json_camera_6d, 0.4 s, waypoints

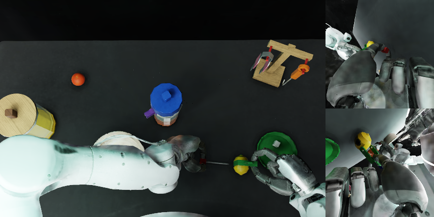R 261 161 853, -78 -2 62, -20 96 -22, 10, tips -46 -83 194, -46 -103 195, -26 -72 102, -8 -80 92, 10 -87 83. L 125 165 901, 51 57 64, -3 -74 68, 10, tips -40 88 188, -42 108 190, -23 77 100, -6 82 91, 13 89 80. Camera 951, 0 -24 -97
{"right": {"position": [0.261, 0.161, 0.853], "rotation": [0.592, 0.294, 0.750, -0.200, 0.955, -0.217], "gripper": 0.010, "thumb": [-0.046, -0.083, 0.194], "index": [-0.046, -0.103, 0.195], "middle": [-0.026, -0.072, 0.102], "ring": [-0.008, -0.080, 0.092], "little": [0.010, -0.087, 0.083]}, "left": {"position": [0.125, 0.165, 0.901], "rotation": [-0.859, 0.363, 0.362, -0.026, -0.736, 0.677], "gripper": 0.010, "thumb": [-0.040, 0.088, 0.188], "index": [-0.042, 0.108, 0.190], "middle": [-0.023, 0.077, 0.100], "ring": [-0.006, 0.082, 0.091], "little": [0.013, 0.089, 0.080]}}

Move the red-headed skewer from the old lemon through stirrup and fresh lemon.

{"right": {"position": [0.261, 0.164, 0.861], "rotation": [0.593, 0.290, 0.752, -0.196, 0.957, -0.214], "gripper": 0.000, "thumb": [-0.046, -0.083, 0.194], "index": [-0.046, -0.102, 0.195], "middle": [-0.026, -0.072, 0.102], "ring": [-0.008, -0.080, 0.092], "little": [0.010, -0.087, 0.083]}, "left": {"position": [0.127, 0.164, 0.906], "rotation": [-0.860, 0.359, 0.363, -0.025, -0.740, 0.672], "gripper": 0.000, "thumb": [-0.040, 0.087, 0.189], "index": [-0.041, 0.107, 0.189], "middle": [-0.023, 0.077, 0.100], "ring": [-0.006, 0.082, 0.091], "little": [0.013, 0.089, 0.080]}}
